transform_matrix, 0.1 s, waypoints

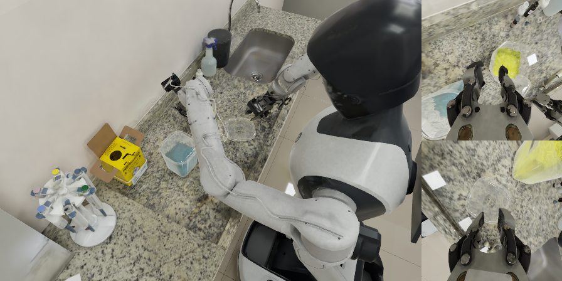R 356 -265 95, 47 40 -79, 85 -44 29, 30. L 598 -123 179, 44 -39 -81, -41 -89 20, 31. Camera 144 532 996, 27 -53 -80, -89 -46 0
right matrix: 0.237 0.849 0.473 0.356 0.804 -0.445 0.396 -0.265 0.546 0.286 -0.787 0.095; gripper: 0.030
left matrix: 0.797 -0.413 0.441 0.598 -0.246 -0.888 -0.388 -0.123 0.552 0.201 -0.810 0.179; gripper: 0.031

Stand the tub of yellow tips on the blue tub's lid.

right matrix: 0.131 0.878 0.460 0.342 0.859 -0.332 0.389 -0.272 0.495 0.344 -0.798 0.078
left matrix: 0.778 -0.448 0.440 0.601 -0.279 -0.875 -0.396 -0.130 0.562 0.186 -0.806 0.173; gripper: 0.030
